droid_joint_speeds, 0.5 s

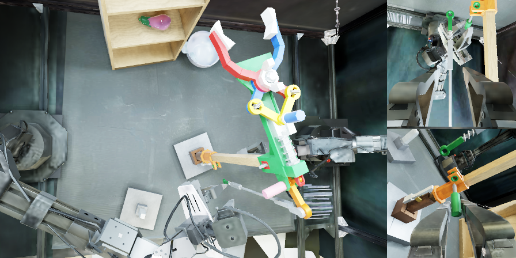R joints 3 -22 69 -6 -41 -55, -33 -103 193, -13 98 -14, 48 19 86, 12. L joints -30 2 2 57 56 -74, -113 -15 313, 34 -81 -49, 92 39 0, 32. Camera -4 200 850, 6 -26 -96, -1 -97 26

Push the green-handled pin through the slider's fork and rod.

[0.00, 0.00, 0.00, 0.00, 0.00, 0.00, 1.00, 0.13, 0.14, -0.06, 0.00, -0.17, 0.03, 0.47]
